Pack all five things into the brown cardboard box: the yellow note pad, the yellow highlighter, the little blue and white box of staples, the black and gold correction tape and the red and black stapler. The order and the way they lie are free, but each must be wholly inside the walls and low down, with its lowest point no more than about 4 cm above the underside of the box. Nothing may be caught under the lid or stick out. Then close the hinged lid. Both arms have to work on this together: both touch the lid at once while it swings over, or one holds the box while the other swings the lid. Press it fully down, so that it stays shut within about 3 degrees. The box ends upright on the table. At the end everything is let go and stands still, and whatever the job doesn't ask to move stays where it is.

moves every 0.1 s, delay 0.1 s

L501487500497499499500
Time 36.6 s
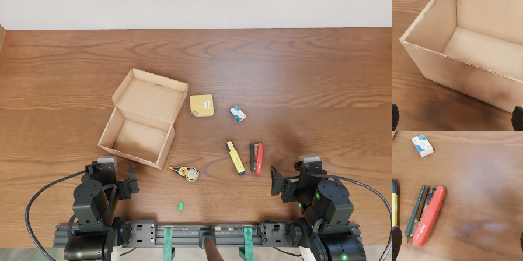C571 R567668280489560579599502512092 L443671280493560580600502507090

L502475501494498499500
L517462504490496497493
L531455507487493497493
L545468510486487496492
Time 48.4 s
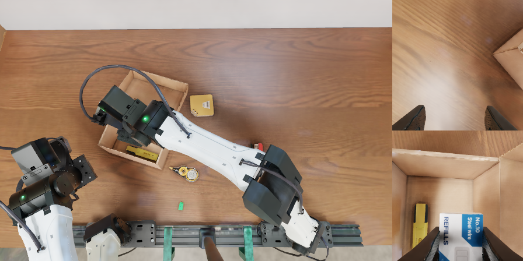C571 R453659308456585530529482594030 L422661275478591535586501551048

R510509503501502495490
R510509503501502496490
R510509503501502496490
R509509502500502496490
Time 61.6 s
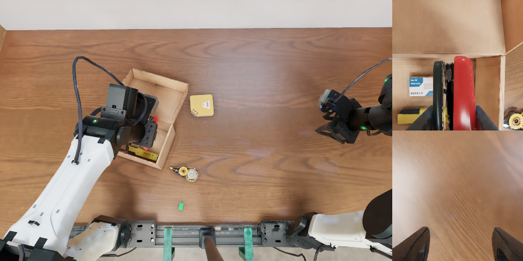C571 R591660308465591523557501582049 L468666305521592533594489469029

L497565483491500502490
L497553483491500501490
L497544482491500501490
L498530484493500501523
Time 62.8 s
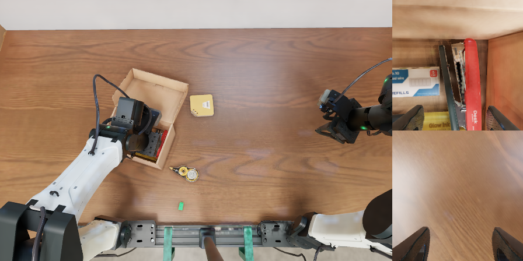C571 R591660308465591523557501582049 L467677301520595525594489467050

L505457502503539504506
L515468494503546505506
L524477488504549505500
L531487480504549505505
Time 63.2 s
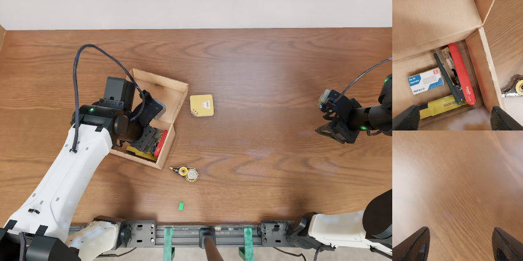C571 R591660308465591523557501582049 L467663301524595520580492441057

L537492474505549504500
L536507468502548505506
L535518463499548506500
L533526462498548506505
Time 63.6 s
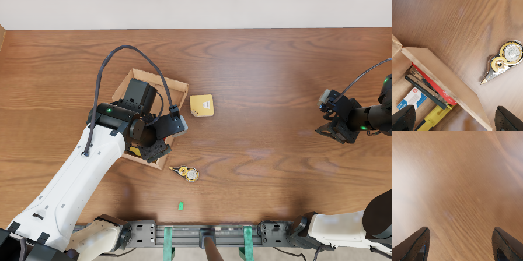C571 R591660308465591523557501582049 L479660293527596510537499407065

L529533461497547508500
L526537464497546508505
L524538468499546508500
L515539474500543508505
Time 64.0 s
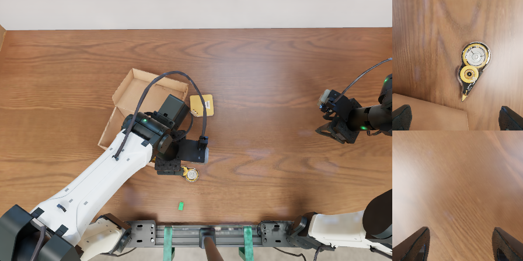C571 R591660308465591523557501582049 L491667283524597497489500401071

L507540479499540508500
L501532488500531507500
L500524493501525505500
L498515494501516504500
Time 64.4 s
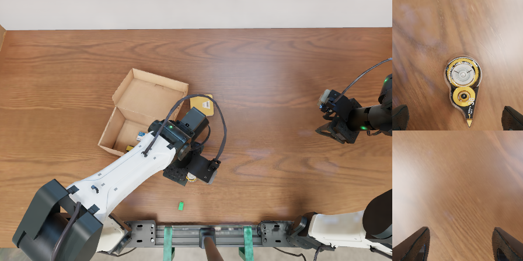C571 R591660308465591523557501582049 L496676280517598491454500411074

L496512493500510504500
L495511492499506504500
L495511492498504504500
L495511491497503504500
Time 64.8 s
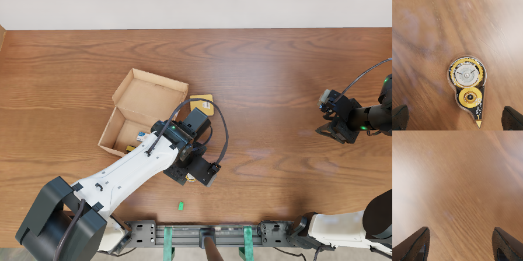C571 R591660308465591523557501582049 L497677280517598492446502416074

L495510491497503504500
L496508493498502503500
L497505496
L498503498
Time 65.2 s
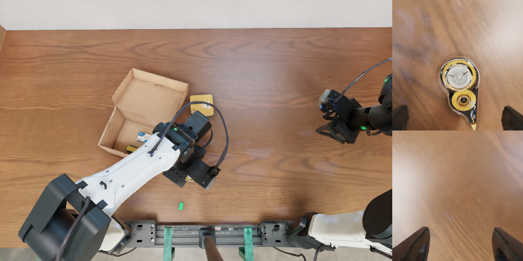C571 R591660308465591523557501582049 L496679278514599490444500417074

hold
hold
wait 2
L501509498
L501518495500499500500
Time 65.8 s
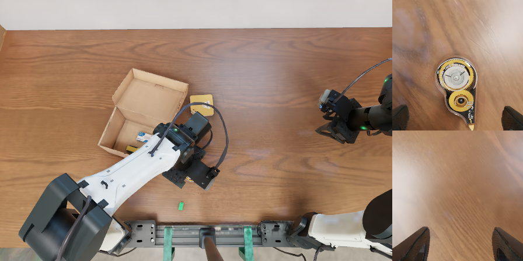C571 R591660308465591523557501582049 L495680278514599490443499418075

L501525493
L501526493
L502523495499497501500
L501520496499497501500
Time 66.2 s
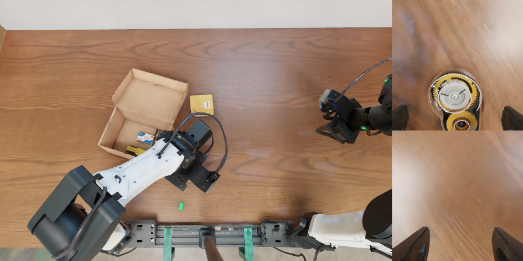C571 R591660308465591523557501582049 L496688277514599490442500418075

L500516497499497501500
L499514498
L499508499499498501460
L499505499499498501460
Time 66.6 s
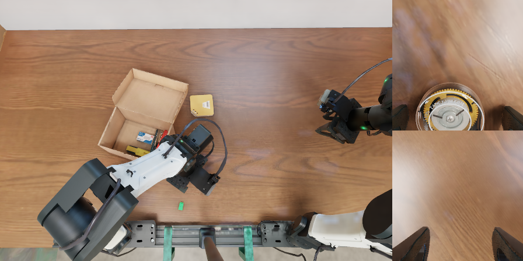C571 R591660308465591523557501582049 L497693276514599491443500418064

L498505497498498501460
L497504497498498501460
L497504497498498501460
L497504497498498501460
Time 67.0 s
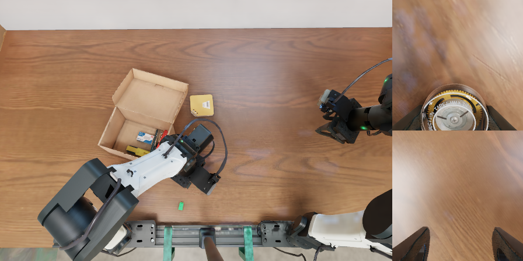C571 R591660308465591523557501582049 L497693277514599491443501418047

L501484501500498500490
L506464506502498498490
L507441508503496496490
L514422515507494493490
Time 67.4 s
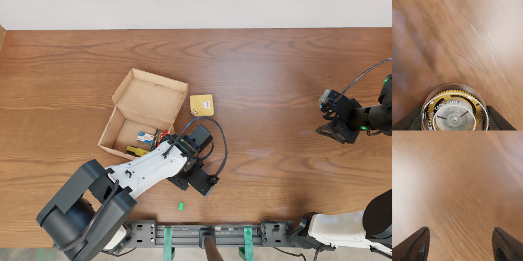C571 R591660308465591523557501582049 L495690274510599487443495418047

L509414515507492493490
L502414515506490494490
L482429525506488495490
L464443537507487495490
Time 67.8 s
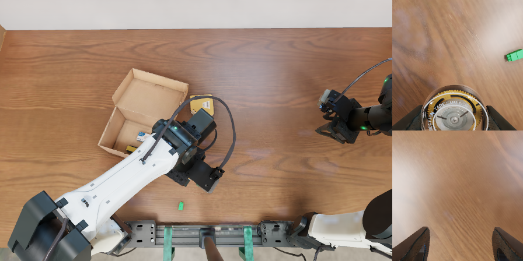C571 R591660308465591523557501582049 L495665276513599489447498415047

L447468544505488497490
L441485546503493498490
L437492546503496499490
L436495545503498499490
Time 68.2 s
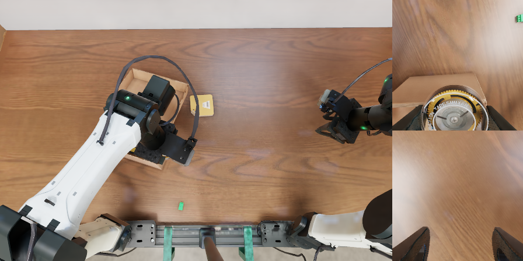C571 R591660308465591523557501582049 L477657289515599493463499407047

L441498541503499499490
L446501537504499500490
L465511521502500500490
L480520509500500500490
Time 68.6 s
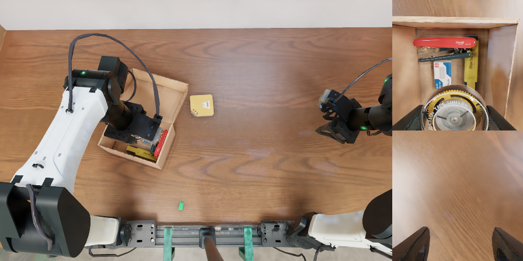C571 R591660308465591523557501582049 L460659300516598493469499405047

L492514502
L495508497
L495501500
L495499501
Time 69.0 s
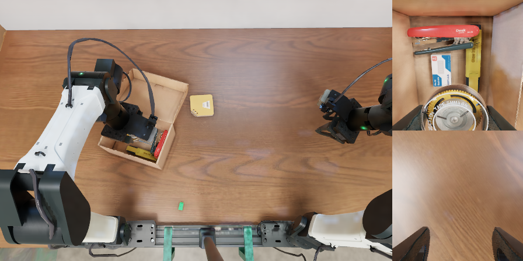C571 R591660308465591523557501582049 L456664302516598492468498405047

L496499501
L497499500
hold
hold
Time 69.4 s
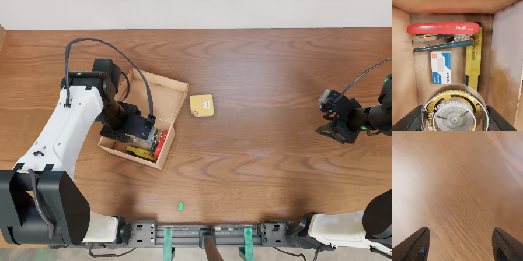C571 R591660308465591523557501582049 L455664302516598493469498405047

hold
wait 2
L501508497
L502517494
L502529494
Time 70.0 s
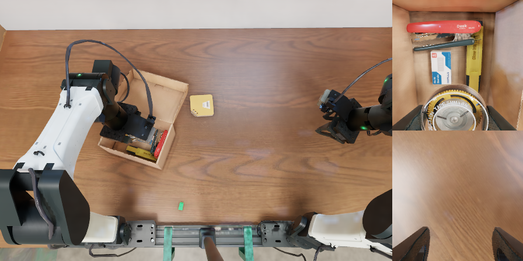C571 R591660308465591523557501582049 L455667302516598493469498405047

L502536496
L502540497
L502543495
L502535494497500500490
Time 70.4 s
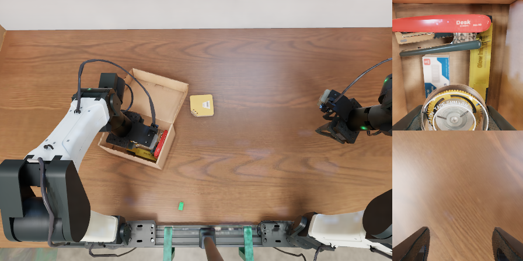C571 R591660308465591523557501582049 L454679302516599496469501405047

L503526495
L503514497498500500514
L503508498498500500513
L502504498498500500511
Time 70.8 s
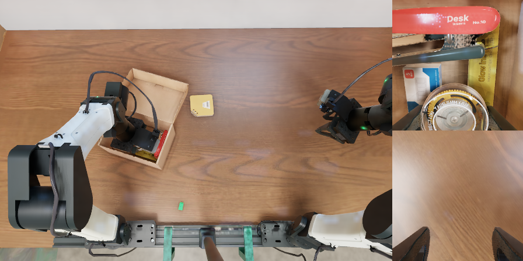C571 R591660308465591523557501582049 L454686301516599495469500405053

L502503498
L503485504501500500500
L503467509504500500500
L502444511505498500500
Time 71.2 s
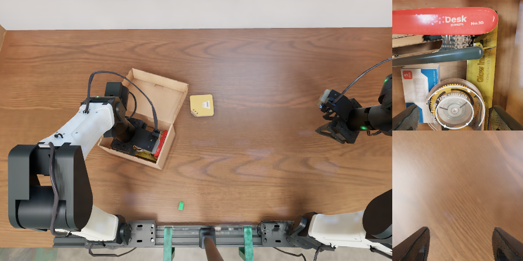C571 R591660308465591523557501582049 L454686300516599494469499405058

L502426513508497500500
L507416515509495500507
L511415514508493501507
L530435525506491501508
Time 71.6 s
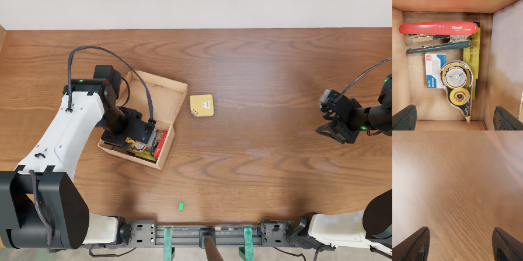C571 R591660308465591523557501582049 L455665301516598493472498404063

L547454535504490502505
L558477542502488501507
L560494543499485502505
L561498542499484502506
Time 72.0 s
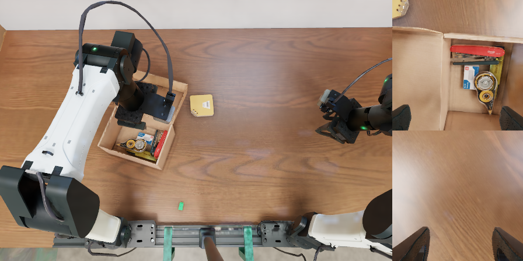C571 R591660308465591523557501582049 L470651312515599499476503403072

L564497542500484502500
L564503542501485502507
L563512541501485502505
L556529537500485502506
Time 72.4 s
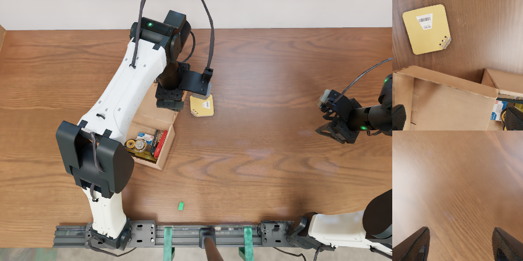C571 R591660308465591523557501582049 L492652327514599500487502401080

L551542533500486502505
L541549526500487502506
L534550522501488502500
L520543510500490503500
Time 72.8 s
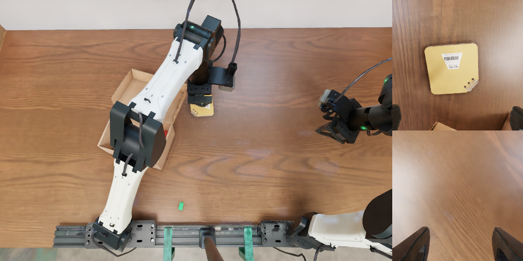C571 R591660308465591523557501582049 L507668337512599499498500400088

L509536502499492503500
L503521497499495503500
L501512495499497503500
L503505497
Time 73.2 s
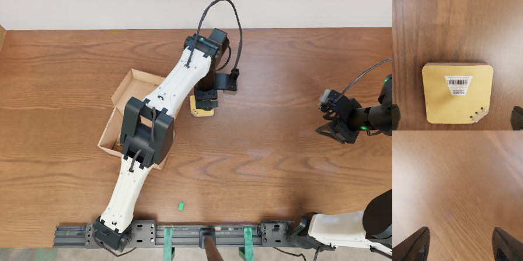C571 R591660308465591523557501582049 L510679338510599499505499400089

L503503498
L504500498
L504499498
L504499499
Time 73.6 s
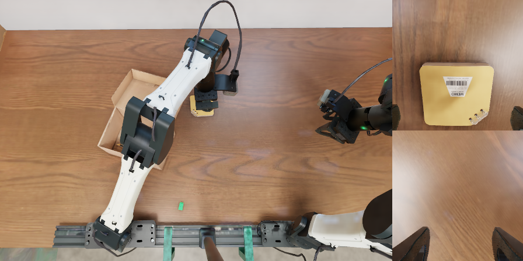C571 R591660308465591523557501582049 L510680338509600499506499400089

L502499500
hold
hold
hold
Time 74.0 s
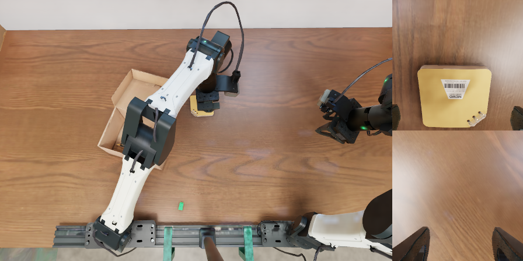C571 R591660308465591523557501582049 L511680338509600499506499400089

L500507500
L499515499
L497524496497500501500
L496526494496500502500
